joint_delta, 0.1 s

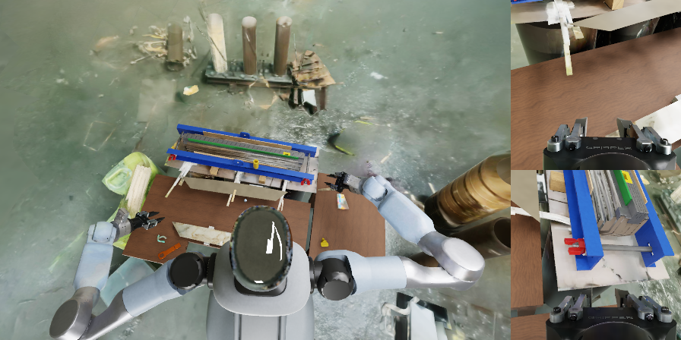R joints -97 -7 46 109 39 -9 -28, 473 -307 623, 49 43 -76, 87 -33 37, 31. L joints 135 -30 -83 -96 -44 9 52, 290 496 546, 50 -43 -75, -59 -80 7, 42. Camera -101 0 1794, 46 3 -88, 4 -100 -2

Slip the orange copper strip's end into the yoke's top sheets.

R365315521357569610458499 L581467444421615521517499
